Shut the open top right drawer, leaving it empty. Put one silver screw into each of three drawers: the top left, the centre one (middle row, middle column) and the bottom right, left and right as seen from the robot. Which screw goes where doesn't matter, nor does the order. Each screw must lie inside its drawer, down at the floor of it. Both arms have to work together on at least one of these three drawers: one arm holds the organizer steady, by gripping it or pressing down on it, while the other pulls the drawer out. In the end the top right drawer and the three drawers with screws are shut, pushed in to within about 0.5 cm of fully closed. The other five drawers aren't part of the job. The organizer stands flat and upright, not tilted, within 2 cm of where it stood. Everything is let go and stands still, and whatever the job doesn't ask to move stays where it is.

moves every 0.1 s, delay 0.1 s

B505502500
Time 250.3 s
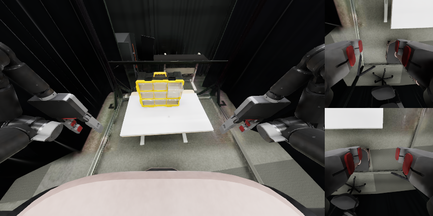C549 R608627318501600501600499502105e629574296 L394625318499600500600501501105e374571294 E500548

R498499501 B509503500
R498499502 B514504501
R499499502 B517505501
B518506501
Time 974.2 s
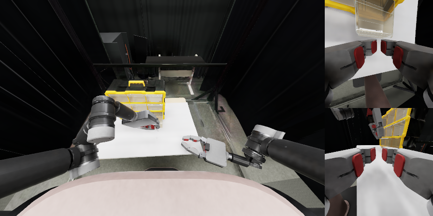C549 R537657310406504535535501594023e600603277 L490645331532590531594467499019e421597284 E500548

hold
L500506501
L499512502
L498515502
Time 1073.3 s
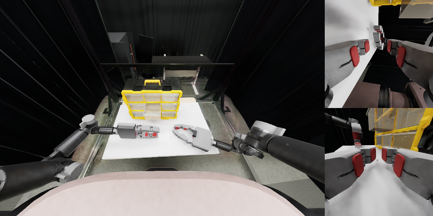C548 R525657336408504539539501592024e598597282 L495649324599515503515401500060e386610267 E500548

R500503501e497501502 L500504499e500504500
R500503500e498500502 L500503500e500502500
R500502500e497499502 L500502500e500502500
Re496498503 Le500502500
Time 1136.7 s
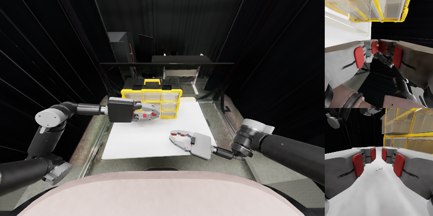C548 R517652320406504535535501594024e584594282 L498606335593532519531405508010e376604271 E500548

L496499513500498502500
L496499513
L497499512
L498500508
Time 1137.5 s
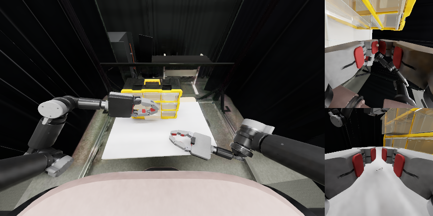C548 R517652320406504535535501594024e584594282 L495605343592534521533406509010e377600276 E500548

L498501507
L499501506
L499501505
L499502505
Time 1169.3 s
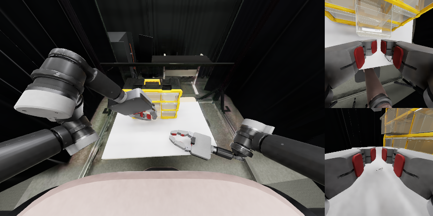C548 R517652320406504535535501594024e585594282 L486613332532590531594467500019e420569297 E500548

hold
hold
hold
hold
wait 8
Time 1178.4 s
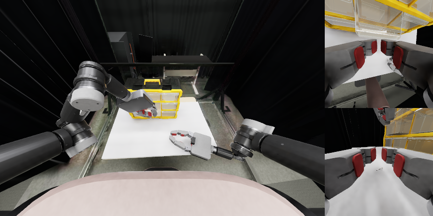C548 R517652320406504535535501594024e585594282 L485624345531590531594467500019e415574297 E500548

L500500511
L500500510
L499500509
L499500507
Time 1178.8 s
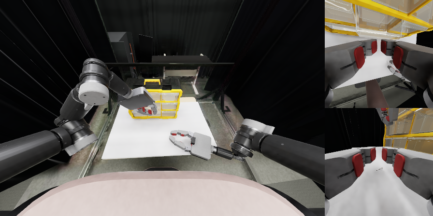C548 R517652320406504535535501594024e585594282 L485624350531590531594467500019e415572297 E500548

L500500506
L500501506
L500501506
L500500505
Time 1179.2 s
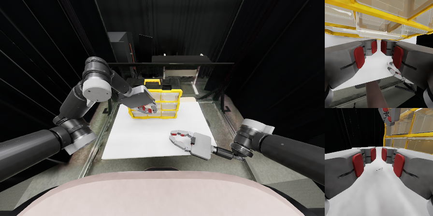C548 R517652320406504535535501594024e585594282 L485624353531590531594467500019e415571297 E500548

L500500505
L500500504
L500500504
L500501504
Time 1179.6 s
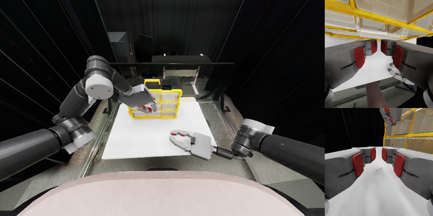C548 R517652320406504535535501594024e585594282 L485624355531590531594467501019e415570298 E500548

L500501503
L500500502
L500500502
L500500502
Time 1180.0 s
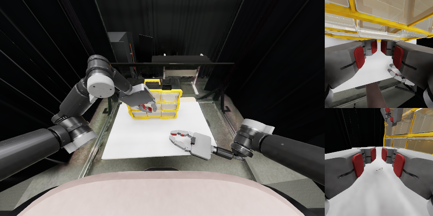C548 R517652320406504535535501594024e585594282 L485624356531590531594467501019e415570298 E500548

L500500502
L500500503
L500501503
L500501502
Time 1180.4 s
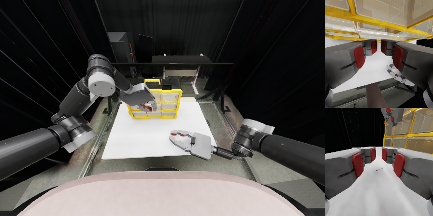C548 R517652320406504535535501594024e585594282 L485624357531590531594467501019e415569298 E500548

L500500502
L500500502
L500500503
L500500503
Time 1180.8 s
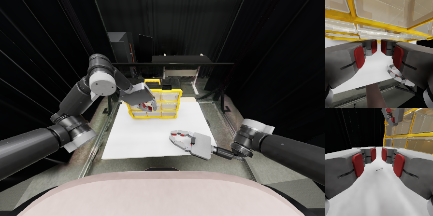C548 R517652320406504535535501594024e585594282 L485624358531590531594467501019e415569298 E500548

hold
hold
hold
hold
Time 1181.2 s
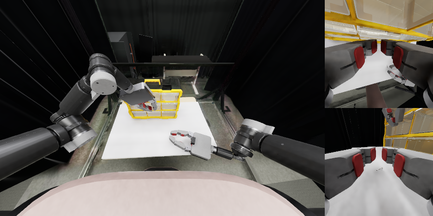C548 R517652320406504535535501594024e585594282 L485624358531590531594467501019e415568298 E500548

hold
hold
hold
hold
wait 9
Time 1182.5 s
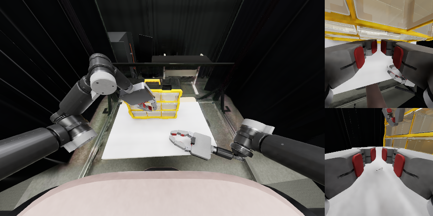C548 R517652320406504535535501594024e585594282 L485624358531590531594467500019e415568298 E500548

hold
hold
hold
hold
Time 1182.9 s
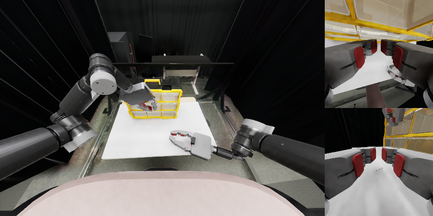C548 R517652320406504535535501594024e585594282 L485624358531590531594467500019e415568298 E500548

hold
hold
hold
hold
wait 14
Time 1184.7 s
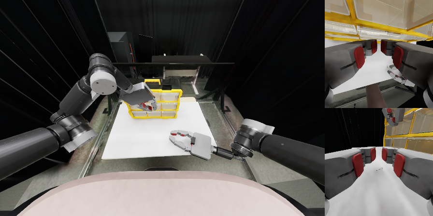C548 R517652320406504535535501594024e585594282 L485624358531590531594467500019e415568298 E500548

hold
hold
hold
hold
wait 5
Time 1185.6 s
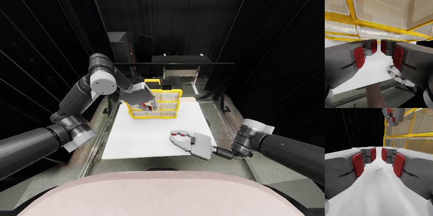C548 R517652320406504535535501594024e585594282 L485624358531590531594467500019e415568298 E500548

hold
hold
hold
hold
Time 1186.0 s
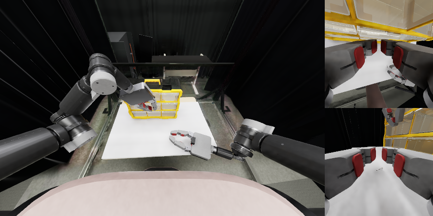C548 R517652320406504535535501594024e585594282 L485624358531590531594467500019e415568298 E500548

hold
hold
hold
hold
hold
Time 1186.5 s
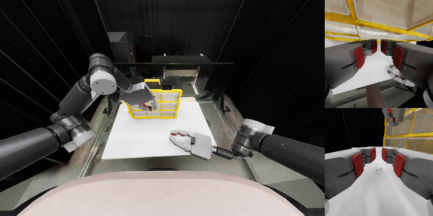C548 R517652320406504535535501594024e585594282 L485624358531590531594467500019e415568298 E500548

hold
hold
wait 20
L500501501
L500501502
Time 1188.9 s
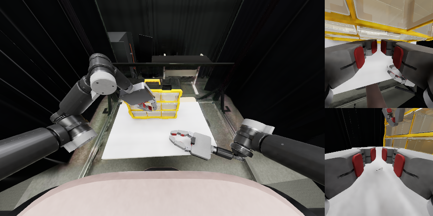C548 R517652320406504535535501594024e584594282 L485624359531590531594467501019e415568298 E500548

L500500502
L500500503
L500500503
L500501502
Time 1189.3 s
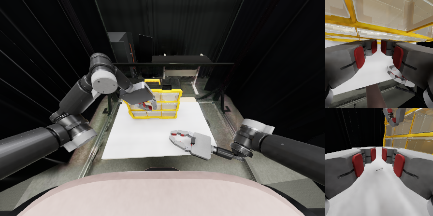C548 R517652320406504535535501594023e585594282 L485624360531590531594467500019e415568298 E500548

hold
hold
hold
hold
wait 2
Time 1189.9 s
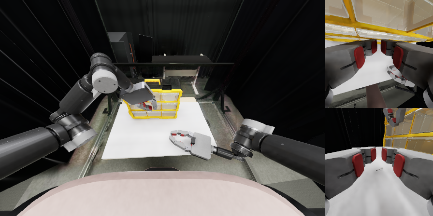C548 R517652320406504535535501594024e585594282 L485624360531590531594467500019e415567298 E500548

hold
hold
hold
hold
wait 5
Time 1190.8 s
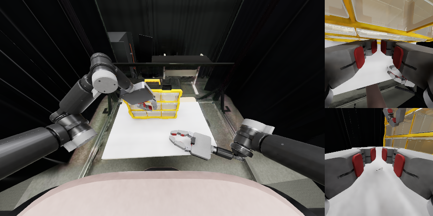C548 R517652320406504535535501594024e585594282 L485624360531590531594467500019e415567298 E500548

hold
hold
hold
hold
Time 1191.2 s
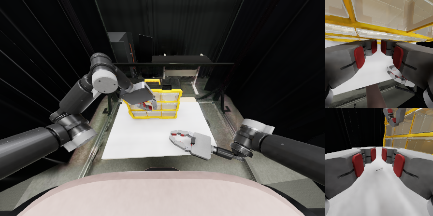C548 R517652320406504535535501594024e585594282 L485624360531590531594467500019e415567298 E500548

hold
hold
hold
hold
hold
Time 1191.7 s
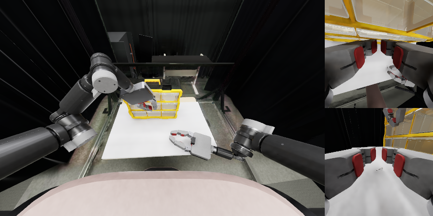C548 R517652320406504535535501594023e585594282 L485624360531590531594467500019e415567298 E500548

hold
hold
hold
hold
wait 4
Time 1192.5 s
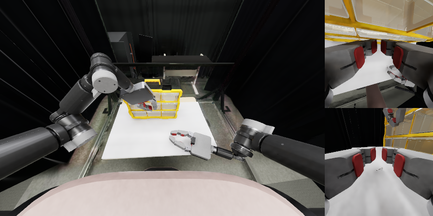C548 R517652320406504535535501594024e584594282 L485624360531590531594467500019e415567298 E500548

hold
hold
hold
hold
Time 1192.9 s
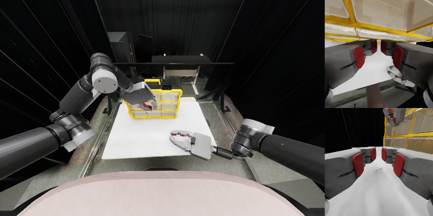C548 R517652320406504535535501594024e584594282 L485624360531590531594467500019e415567298 E500548

hold
hold
hold
hold
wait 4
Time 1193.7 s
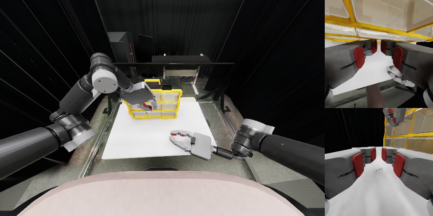C548 R517652320406504535535501594024e584594282 L485624360531590531594467500019e415567298 E500548

hold
hold
hold
hold
hold
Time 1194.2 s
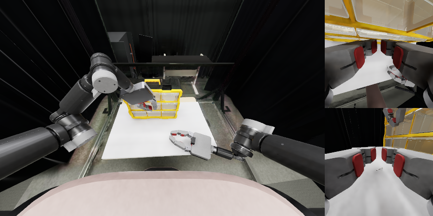C548 R517652320406504535535501594024e584594282 L485624360531590531594467500019e415567298 E500548

hold
hold
hold
hold
hold
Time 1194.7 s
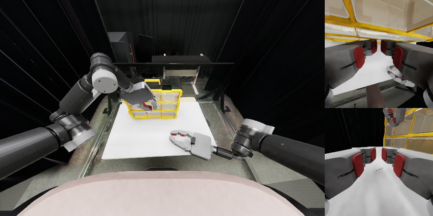C548 R517652320406504535535501594024e584594282 L485624360531590531594467500019e415567298 E500548

hold
hold
hold
hold
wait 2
